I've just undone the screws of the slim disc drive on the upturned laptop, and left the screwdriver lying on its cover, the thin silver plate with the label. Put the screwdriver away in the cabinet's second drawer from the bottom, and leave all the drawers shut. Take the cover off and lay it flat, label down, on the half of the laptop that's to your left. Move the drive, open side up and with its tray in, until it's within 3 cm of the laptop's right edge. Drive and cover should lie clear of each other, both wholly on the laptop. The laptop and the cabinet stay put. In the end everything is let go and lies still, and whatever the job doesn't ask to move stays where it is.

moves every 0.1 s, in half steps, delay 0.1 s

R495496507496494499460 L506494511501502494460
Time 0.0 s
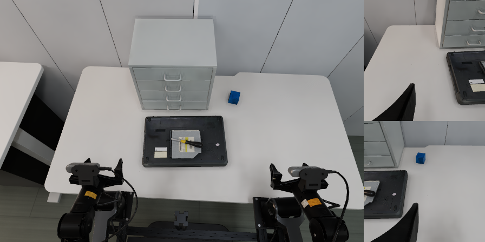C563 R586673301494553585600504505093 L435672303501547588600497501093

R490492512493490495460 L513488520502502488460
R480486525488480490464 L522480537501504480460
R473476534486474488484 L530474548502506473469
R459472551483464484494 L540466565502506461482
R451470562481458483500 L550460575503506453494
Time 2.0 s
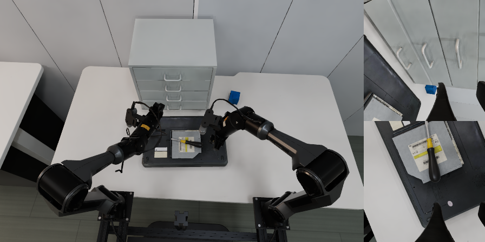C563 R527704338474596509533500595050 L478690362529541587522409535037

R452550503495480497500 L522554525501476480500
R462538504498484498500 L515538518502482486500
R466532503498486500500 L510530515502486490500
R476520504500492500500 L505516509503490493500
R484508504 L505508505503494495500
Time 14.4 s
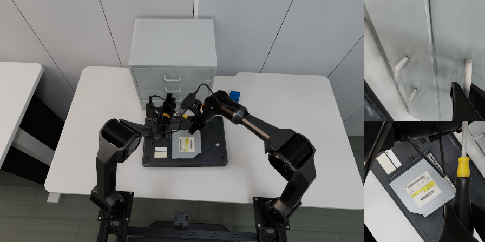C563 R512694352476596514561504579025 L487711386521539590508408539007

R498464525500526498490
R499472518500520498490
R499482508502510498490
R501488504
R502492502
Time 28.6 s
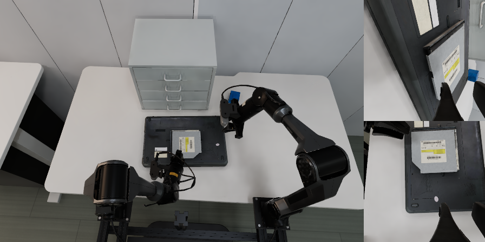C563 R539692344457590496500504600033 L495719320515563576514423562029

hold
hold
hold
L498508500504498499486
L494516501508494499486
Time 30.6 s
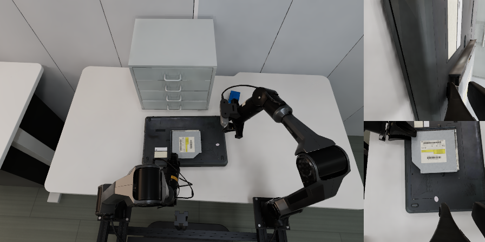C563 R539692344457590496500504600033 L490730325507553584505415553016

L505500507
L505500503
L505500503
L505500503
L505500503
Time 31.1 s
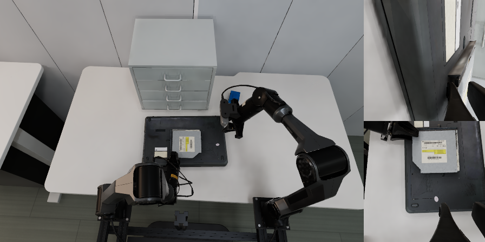C563 R539692344457590496500504600033 L490730326508553584505415553016

L504500501
hold
hold
hold
hold
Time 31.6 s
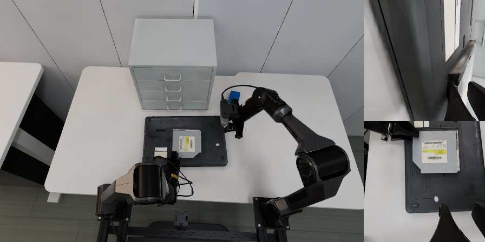C563 R539692344457590496500504600033 L491730326508553584505415553016

R500500500500500500516 L500500500500500500484
R500500500500500500516 L500500500500500500484
R500500500500500500509 L500500500500500500493
L502502498498502502493
L500502498498502502493
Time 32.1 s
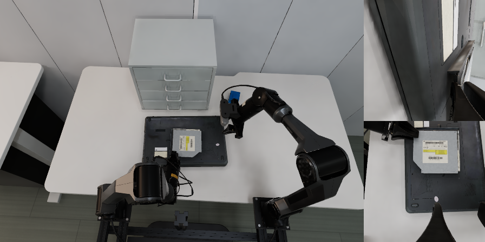C563 R539692344457590496500504600049 L491730327508552585505415552007

hold
L500504498
L500504498
L500494498498500500494
L500484500498500498494
L500472502497500494494
L500462502497498492494
L497452507499498492494
L496446511499496492495
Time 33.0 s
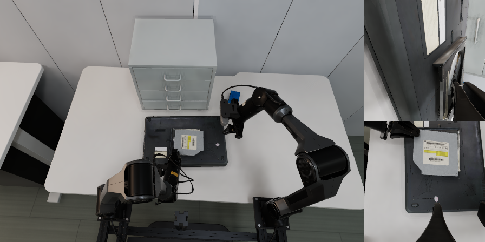C563 R539692344457590496500504600049 L492724328511552585503415552005

L491438518498494490496
L489432520498494490497
L478424517498492472498
L472416516497488454499
L456406517494482434499
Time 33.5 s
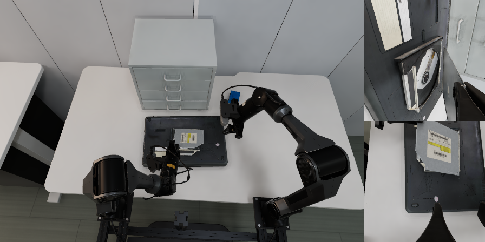C563 R539692344457590496500504600049 L490710331515552584491416554002

L448398520492480420499
R488504500 L438402518486478409499
R476510500500500498500 L431410514480478406499
R454520501499500494500 L428424505469480402499
R438532501499500492500 L429434499461484401499
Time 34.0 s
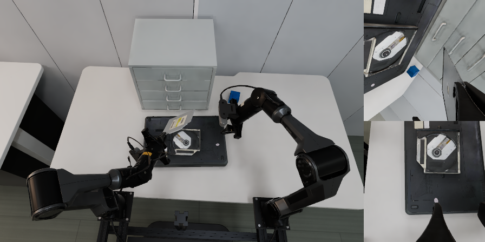C563 R534694343458591495499504600049 L477690335534547581434450557001

R418540504500500490500 L439450485447488403499
R404546508502502490500 L450460475437492406499
R390550511502502488500 L453490481426488414499
R384552511502502488500 L449510496423480421499
R382552510502502488500 L441530509424472425499
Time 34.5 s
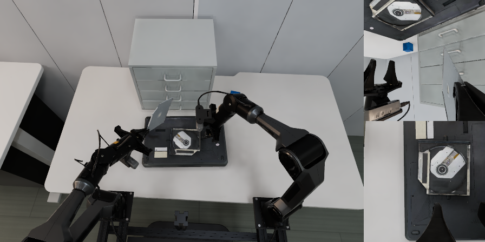C563 R513704342465594494498505600049 L464687333554554565417521552001

R382554508504502487500 L434546520424466427499
R390550509504502487500 L432554520430462426499
R396546510504502489500 L431554523434460427499
R416540509503502491500 L432552520443458430499
R432536506501502492500 L436550520449458433499
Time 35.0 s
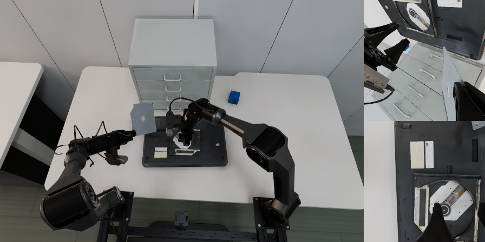C563 R493714343471596496499504600049 L451699336564556552429569513001

R450532504501500494500 L450540516459464444499
R460530502 L462532514466468452499
R468532501 L471522510476474463499
R468532503 L477518510481478468499
R472528502 L485506510488484477499
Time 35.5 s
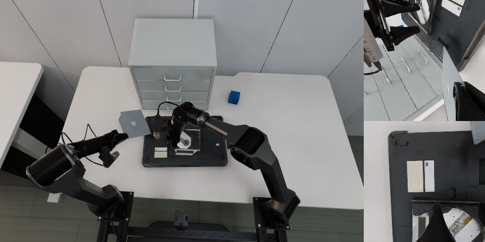C563 R484721343473596495499504600049 L443707337570549553451586485001

R476524504 L494498511492488485499
R484514504 L498492510494492489499
R491506505 L498492510497492490499
R495500507 L499492508497492490499
R497498507 L499492508497494492499
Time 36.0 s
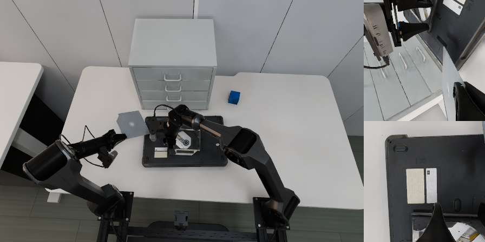C563 R481724343474596495499505600049 L442708338570547553455587482001

R499500506 L501494506497494492499
R499500506 L499496504497496496499
R499500504
hold
hold
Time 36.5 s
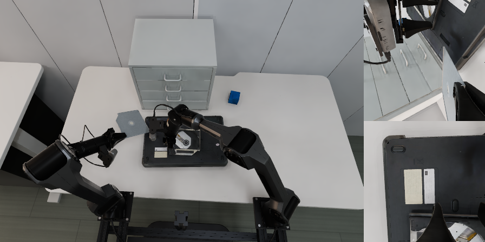C563 R481724343474597496499504600049 L442707338570546555458588479001

hold
R498508500499500496500
R496518501
R498528498499500494500
R499536496499500492500
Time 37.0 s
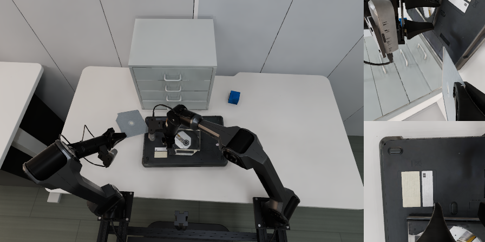C563 R480727344476597496499503600049 L442707339570546555458588479001

R504534497499500494500
R508528499
R514516500500500498500
R520510501
R528506500499500494500
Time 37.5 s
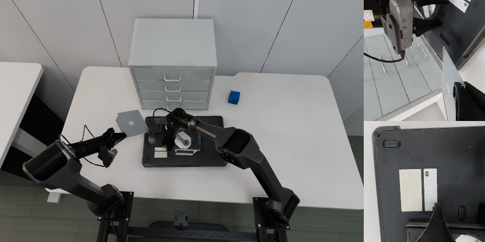C563 R481732343479598495499504600049 L442707339570546555458588479001

R531500503
R545498505501498492500 L512502500500506500499
R557500505500498488500 L522504501500510500499
R576502507502496484500 L542506500500520498499
R590506507501496482500 L556508498498528498499
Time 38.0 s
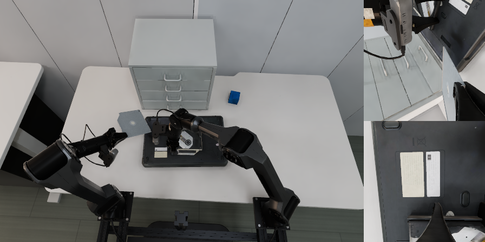C563 R489731343484599496498504600049 L446707339573546550457588482001

R598508505499496480500 L576512495498536498499
R596508506499498480500 L587514489495542497499
R585508503499498482500 L594518482493546497499
R575506503500500484500 L596518477493546497499
R559506501498500488500 L583516473494540499499
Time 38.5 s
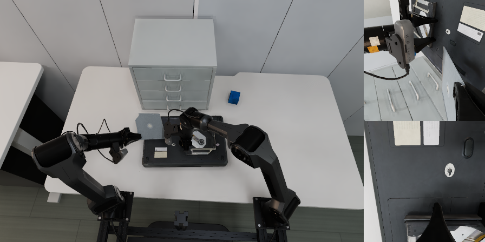C563 R503732344494600497498503600049 L461709337584546528454588492001

R549506501498500490500 L572516471496536499499
R532504499499500494500 L543528479496522499499
R524504498 L522540487498512498499
R518502497 L505548493
R516502498 L498550498
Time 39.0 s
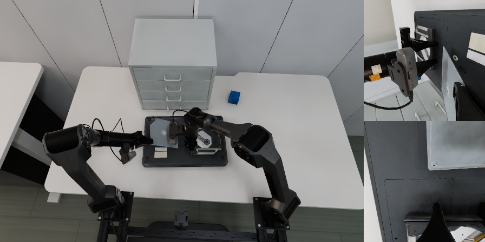C563 R507732344497600497498503600049 L469714333588545514455589497001

R516502498 L490552498
R516502500 L485554496
R512502500 L483554496
R508502499 L482560499499500508499
R504502499 L482560499500500512499
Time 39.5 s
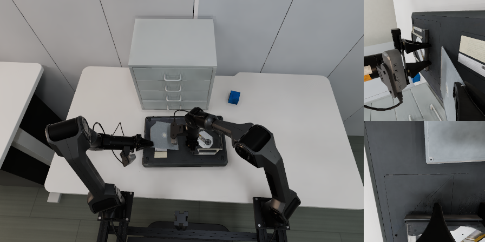C563 R508732344498600497498503600049 L468720333591540514460592497002

L484560498500502514499
L485552496500502514499
L485546496500502516499
L485544496499500518499
L485542496499500518499
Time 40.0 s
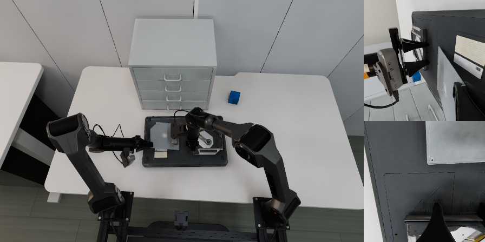C563 R509732344498600496498504600049 L468722333591538514462593497002

L485542496499500518499
L485542496499500518499
L487542496499500518499
L485542496497500519499
R494492499 L485542496497500519514
R486484500 L485542496497500519511
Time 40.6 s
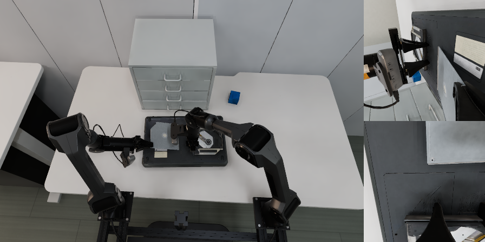C563 R509732344498600496498503600049 L467725333589543514457590497008

R484470500 L489534496498502514506
R484458500 L499510496
R496438499 L495500497
R506420497 L487496496
R538412498500502512500 L481496495
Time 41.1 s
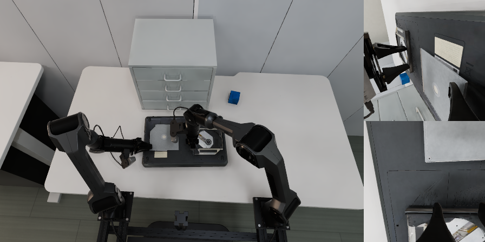C563 R510723344498600496497503600049 L465728333587547515453588497012

R568414498501504520500 L478496491
R599422497500506526500 L478492489
R607426496499508531500 L478488489497500496500
R597432497501508532500 L480478491496496501500
R585436499503506530500 L483466493494492503500
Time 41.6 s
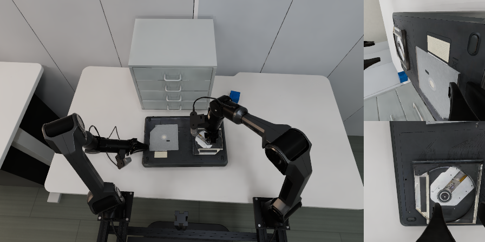C563 R530709344485599495501505600049 L460728333586548515452588496012

R567446500502506526500 L481448493491486509500
R555454500501504522500 L476440489488482512500
R536466497501502518500 L478444485488482514500
R523474492500502514500 L478450485488484512500
R507482491497502509500 L484462486489486510500
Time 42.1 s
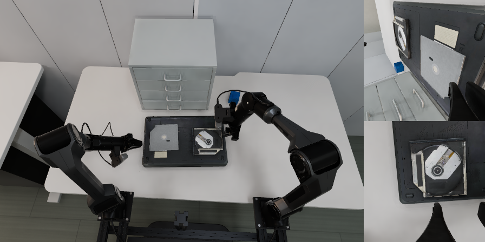C563 R543701345473596499503502600049 L455718333580556522445583487012

R497488492497502507500 L490472487491490507500
R491492493 L494484489494494503500
R491492495 L498492488
R491492495 L500496488
R491492495 L502496490
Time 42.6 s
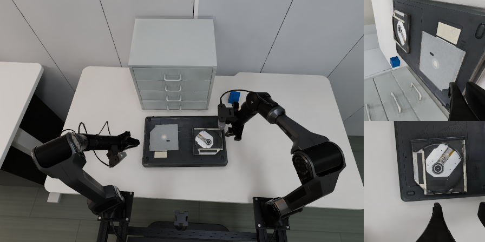C563 R543700345471596498504503600049 L454715333577559524444581483012

R491492495 L502496490
R493496497 L502496490
R496498499 L503498491
L501498496
hold
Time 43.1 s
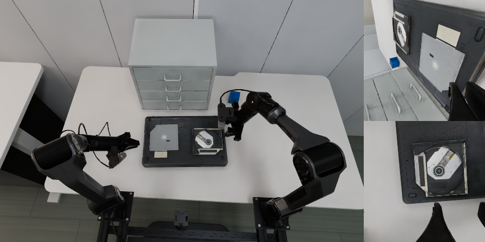C563 R543700344470595498504504600049 L454715332577559524444581482012

hold
hold
hold
hold
hold
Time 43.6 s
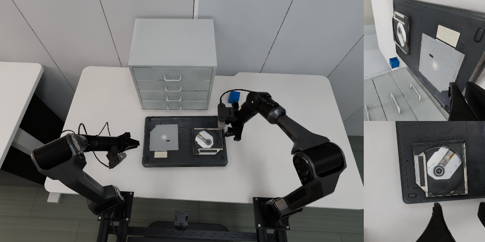C563 R543700344470595498504504600049 L454715331577559524444581482012

hold
hold
hold
hold
hold
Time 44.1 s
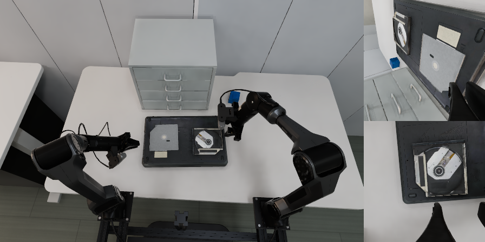C563 R543700344470595498504504600049 L454714331577559524444581482012

hold
hold
hold
hold
hold
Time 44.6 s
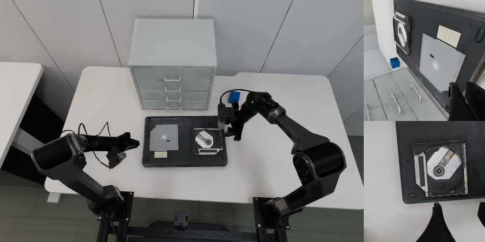C563 R543700344470595498504504600049 L454714331577559524444581482012

done
